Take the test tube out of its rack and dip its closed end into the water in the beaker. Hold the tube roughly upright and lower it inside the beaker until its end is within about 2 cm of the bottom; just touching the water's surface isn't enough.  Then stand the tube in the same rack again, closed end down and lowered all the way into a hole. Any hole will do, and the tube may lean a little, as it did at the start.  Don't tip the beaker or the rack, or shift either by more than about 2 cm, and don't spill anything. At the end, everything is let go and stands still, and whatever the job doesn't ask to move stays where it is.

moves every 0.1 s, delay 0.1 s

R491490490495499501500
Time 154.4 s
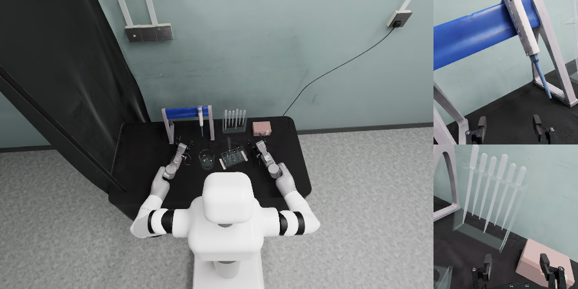C559 R553806446466509594588468535070e600782310 L444806443526509596591530473070e406780305

R482480480490498503500
R472468472488496504500
R467467468486496504500
R468469471488496504500
R472474476490497504500
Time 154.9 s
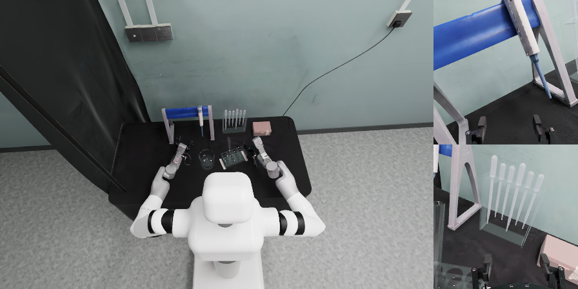C559 R542796434461527588588482544070e604780307 L444806443526509596591530473070e406780305

R476480480490498503500
R474481481490497504500
R475482484491497504500
R479485487492498503500
R483488490494499502500
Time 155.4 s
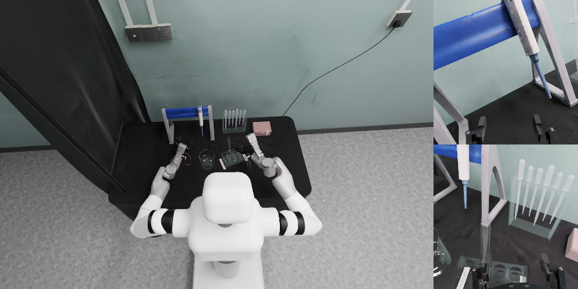C559 R529789424456542579586496550070e602782308 L444806443526509596591530473070e406780305

R486490492496499502500
R488493494496499502500
R490494495496499502500
R492494496497499501500
R493495497e500498506
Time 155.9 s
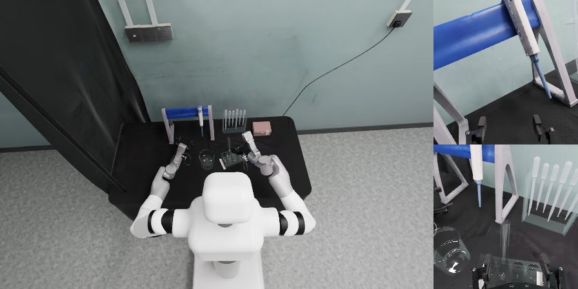C559 R523786420453548574585503552070e597784312 L444806443526509596591530473070e406780305

R493496498498500501500e502497506
R493498496
R494497496498499501500
R495498497
R498497500
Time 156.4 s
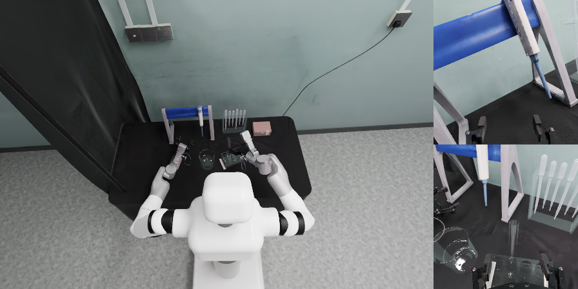C559 R520785418452550572585506553070e596784314 L444806443526509596591530473070e406780305

Re504496503
Re505496503
hold
hold
hold
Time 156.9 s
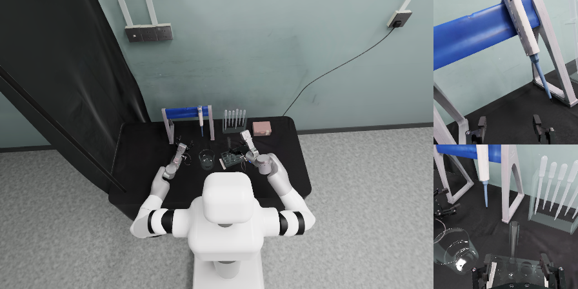C559 R520785418452550572585506553070e597783315 L444806443526509596591530473070e406780305

hold
hold
R495506510498500500468
R489511520497500500468
R491508515498500500478
R492507513499500500495e500494515
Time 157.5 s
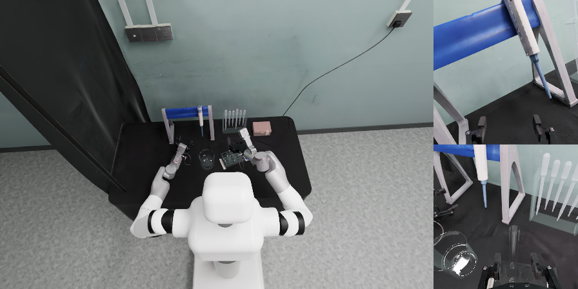C559 R517787422452551571585508552041e595783319 L444806443526509596591530473070e406780305

R491508514e501493516
R493510515
R493508512
R494506509
R495505507
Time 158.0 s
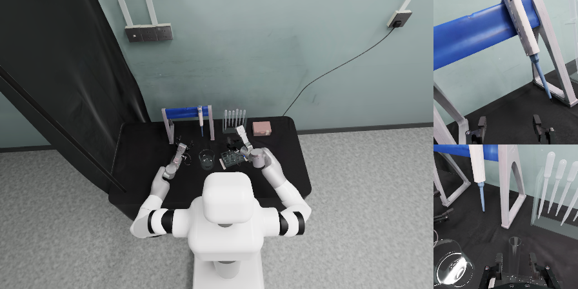C559 R514791428452552571585508552039e593781324 L444806443526509596591530473070e406780305

R496504506e501495508
R496504505e502494508
R498505506
R497505506
R497504505
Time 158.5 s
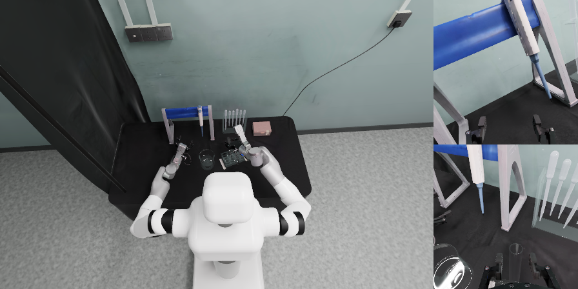C559 R512793431452552571585508552039e593780327 L444806443526509596591530473070e406780305

R498502503
hold
hold
hold
R498502501499500500461
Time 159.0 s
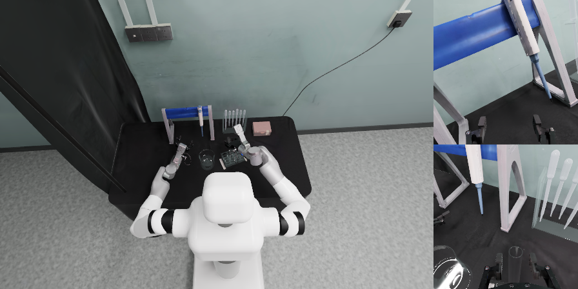C559 R511794432452552571585508552039e593780328 L444806443526509596591530473070e406780305

R498503502498500499461
R499502501498500499474
R500501500499500500484
R500501500500500500484
R500501500500500500484
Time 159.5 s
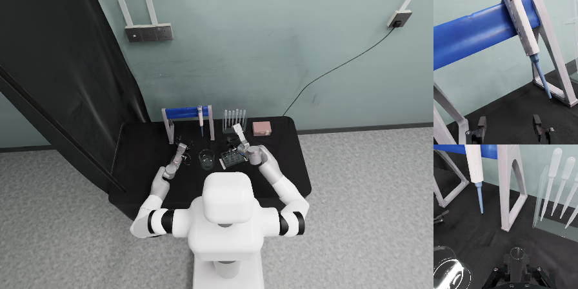C559 R511794433452553570585508552017e592780329 L444806443526509596591530473070e406780305

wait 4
R501493498503500501490
R501485497506500502490
R502478494508500503490
R503476493510500503490
R504474490511500503490
R503473488511500503490
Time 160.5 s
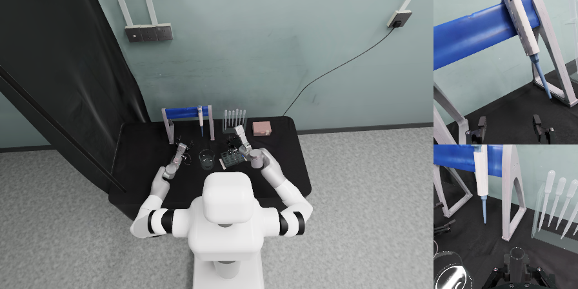C559 R511786430450542576585505553017e595780325 L444806443526509596591530473070e406780305

R504470486512500504490
R505468484513500504490
R491463486508500502490
R476460489
R465463490
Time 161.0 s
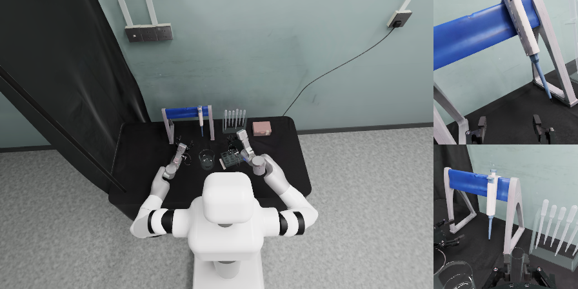C559 R510771424449528582585500553017e599780320 L444806443526509596591530473070e406780305

R463476490
R463485489
R475489493
R475491493
R473494493
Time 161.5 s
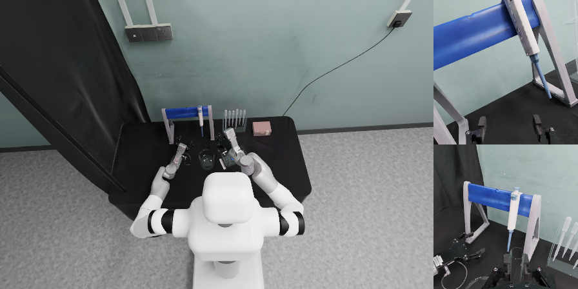C559 R495762420449526582585500553017e585784327 L444806443526509596591530473070e406780305

R469495490
R475496493
R485497496
R488497497
R489498497
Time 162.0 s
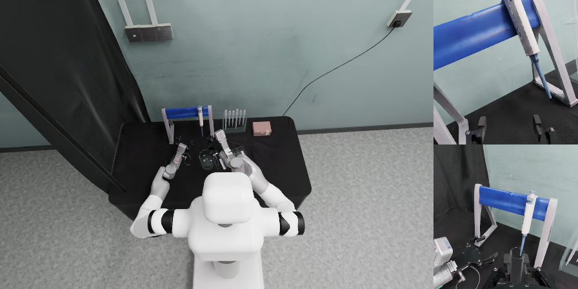C559 R484761416448526582584500554017e576786329 L444806443526509596591530473070e406780305

R488498496
R491499497e497498505
R492499498e498497506
R493498498
R492498498
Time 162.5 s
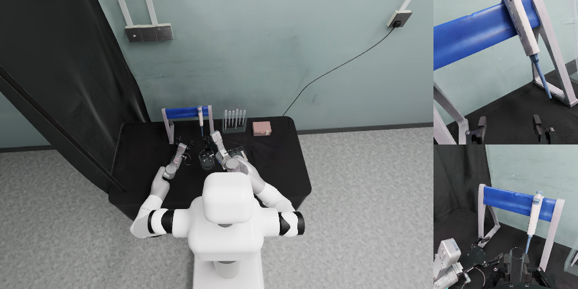C559 R480761415448526582585500553017e573785330 L444806443526509596591530473070e406780305

R492498498
R495498499
R498498500
R500498501
R500498500
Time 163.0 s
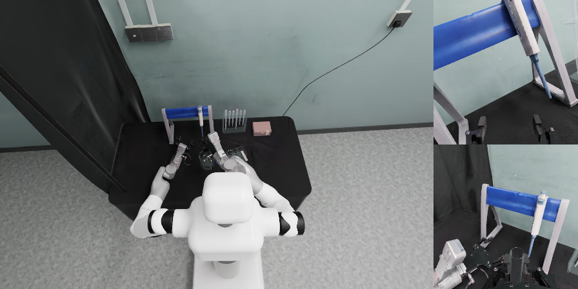C559 R477762414448526581584500554017e571786331 L444806443526509596591530473070e406780305

R500497500
R500497500
R500498500
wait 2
R500514500
R500529500
R501530499
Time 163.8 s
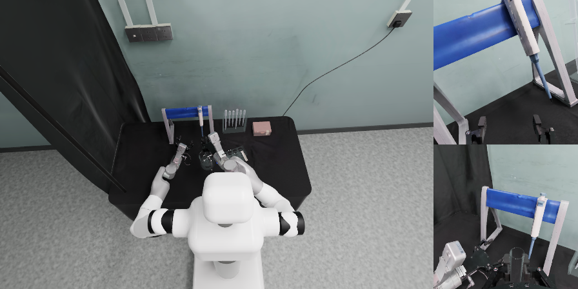C559 R477763414448524582585500553017e572786330 L444806443526509596591530473070e406780305

R501530499
R500533500
R500538499
R500533499
R500528499
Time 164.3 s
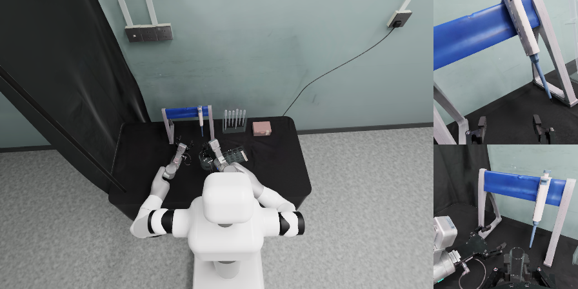C559 R477778414448525582585500553017e577787326 L444806443526509596591530473070e406780305

R501525499
R501520499
R501513499
R500511500
R500511500
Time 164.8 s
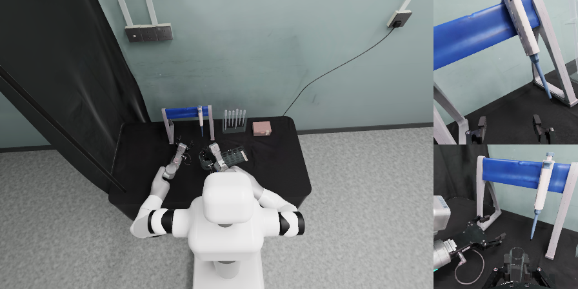C559 R477787414448525582585500553017e579788324 L444806443526509596591530473070e406780305

R500512499
R501511499
R500510499
R501510500
R500508499
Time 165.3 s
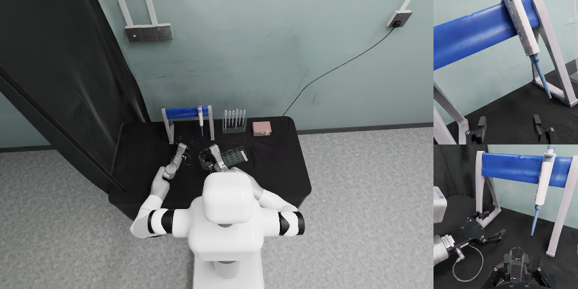C559 R477790414448525582585500553017e580788323 L444806443526509596591530473070e406780305

R501506499
R500503499
R500503500
R500502500
hold
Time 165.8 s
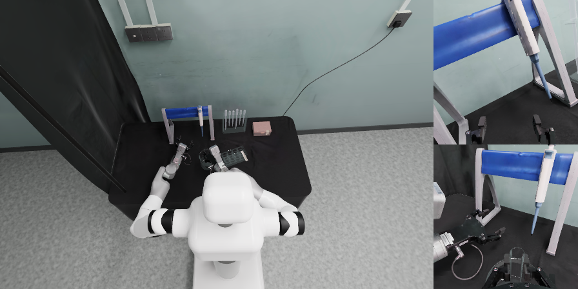C559 R477792414448526582585500553017e580788323 L444806443526509596591530473070e406780305

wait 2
R500487500
R500474500
R500456502
R500450501
R505444503
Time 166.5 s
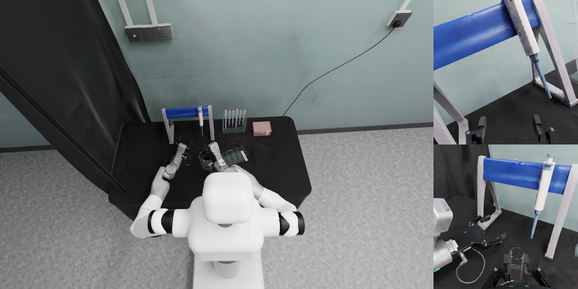C559 R477782414448527581584500554017e579787325 L444806443526509596591530473070e406780305

R510442505
R522456508
R529471510
R535483512
R522488508
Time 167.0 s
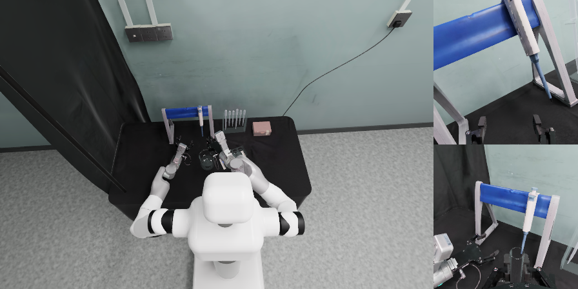C559 R487762417448526581584500554017e581784329 L444806443526509596591530473070e406780305

R524493508
R530498508
R539498512
R525499508
R523504507
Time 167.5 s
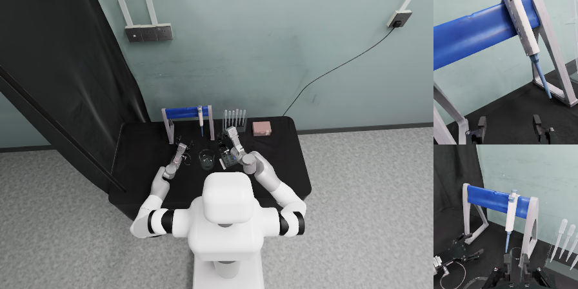C559 R499760421448526581584500554017e590781327 L444806443526509596591530473070e406780305

R523509506
R527511508
R522510507
R515507505
R510508503
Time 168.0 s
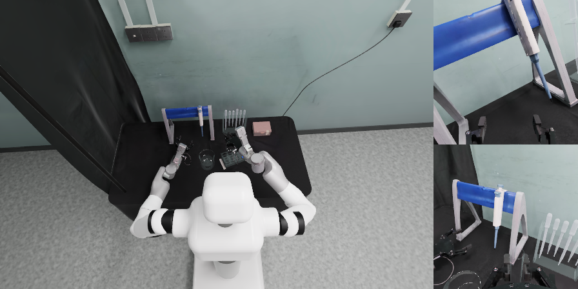C559 R510765423448526581584500554017e599779323 L444806443526509596591530473070e406780305

R507509502
R506509502
R505508502
R504508502
R504508501
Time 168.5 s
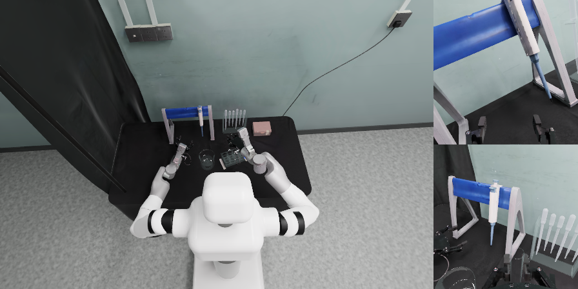C559 R512768424448525582584500554017e601778321 L444806443526509596591530473070e406780305

R504508501
R503506501
R502504501
hold
hold
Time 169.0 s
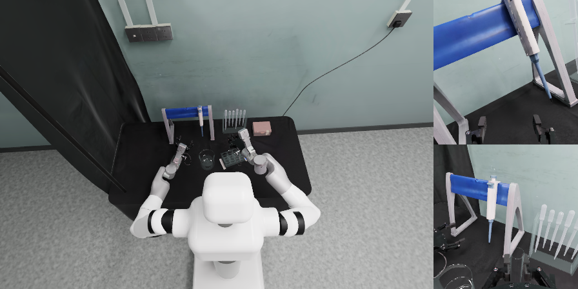C559 R513770425448526582584500554017e602778319 L444806443526509596591530473070e406780305

hold
R500512501
R500524501499500499490
R498533502496500498490
R497530504495500497490
R497520504496500498490
R497515504
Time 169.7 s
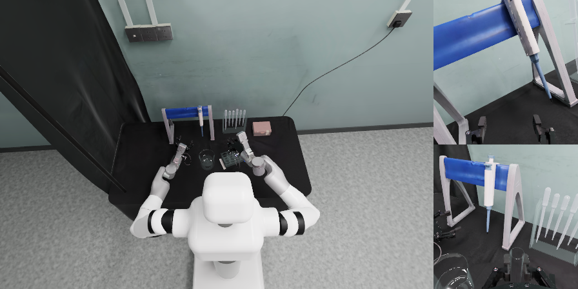C559 R512782426449531580584500554017e601779319 L444806443526509596591530473070e406780305

R497514504498500499490
R498515503497500499490
R498510502
R498506501499500499490
R498505501
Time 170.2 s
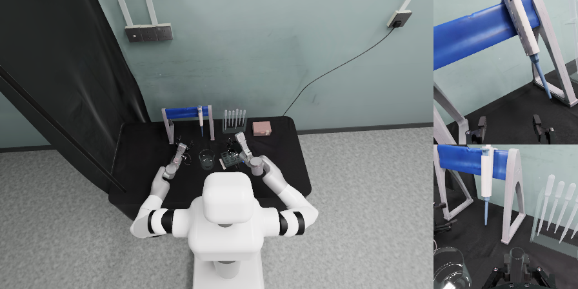C559 R511789427450535579584500554017e600779320 L444806443526509596591530473070e406780305

R499505502
R499506502499500500490
R498507502
R498506502498500499490
R499503501
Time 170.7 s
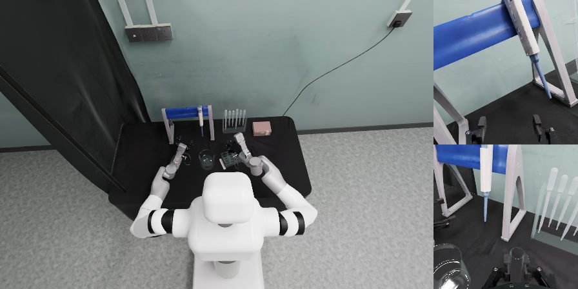C559 R511792428450536579584500553017e599780320 L444806443526509596591530473070e406780305

hold
hold
hold
R500501500500500500540
R500501500500500500540
R505496492500500500540
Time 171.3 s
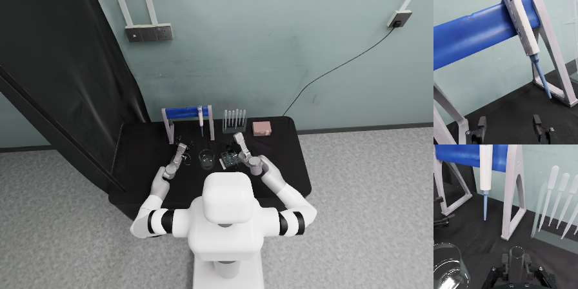C559 R511792428450537579585500553032e599780320 L444806443526509596591530473070e406780305

R509491484500500500527
R515482478501500500514
R518477474501500500506
R515472478
R511469484
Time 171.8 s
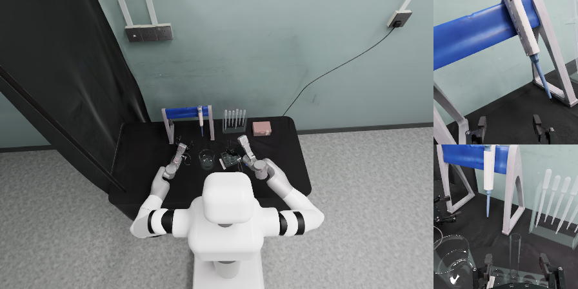C559 R517786419450537578584500554069e605777315 L444806443526509596591530473070e406780305

R506479493
R503491498
hold
hold
hold
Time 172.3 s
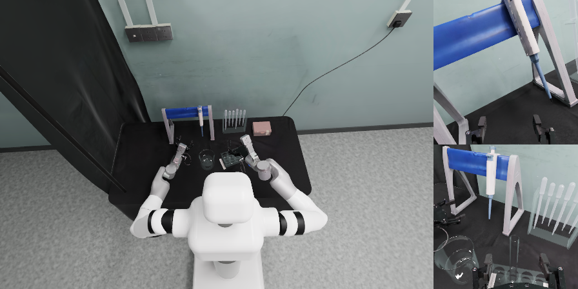C559 R518779416450537578584500554069e608776313 L444806443526509596591530473070e406780305

hold
hold
hold
hold
hold
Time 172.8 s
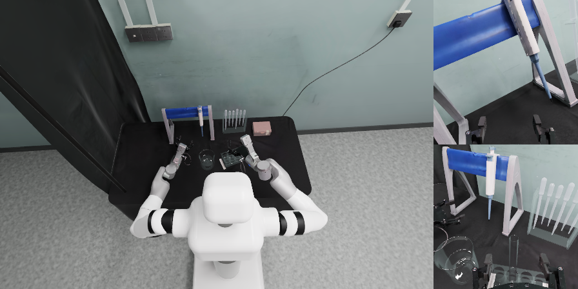C559 R519779416450537579584500554069e608776313 L444806443526509596591530473070e406780305

hold
hold
hold
hold
hold
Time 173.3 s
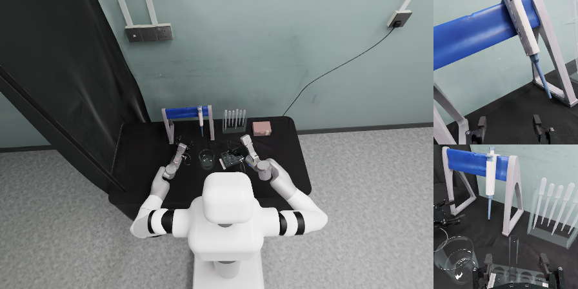C559 R519779416450537579584500554069e608776313 L444806443526509596591530473070e406780305

done
